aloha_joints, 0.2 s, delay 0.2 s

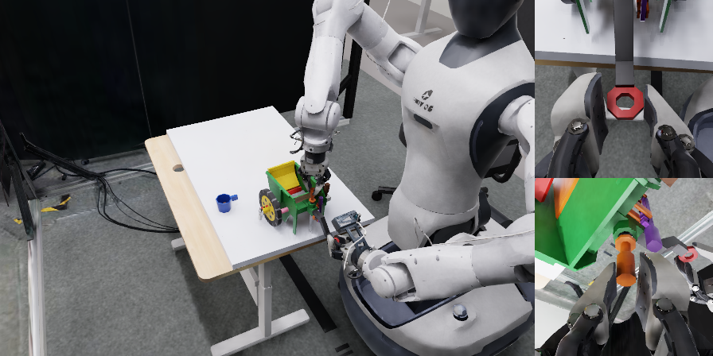R joints -139 79 124 -103 -128 -9 -48, 378 -88 179, -1 4 -100, -68 73 3, 14. L joints 29 -47 19 -86 44 -24 24, 368 30 78, 8 -93 -36, -100 -8 0, 28. Camera 880 695 971, -32 -71 -63, -91 41 0
[0.498, -0.827, 0.336, -1.501, 0.772, -0.412, 0.425, 0.22, -2.419, 1.384, 2.168, -1.798, -2.242, -0.153, -0.830, 0.11]

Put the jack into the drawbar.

[0.498, -0.829, 0.335, -1.500, 0.771, -0.413, 0.426, 0.00, -2.487, 1.304, 2.257, -1.802, -1.558, -0.824, -0.463, 0.00]
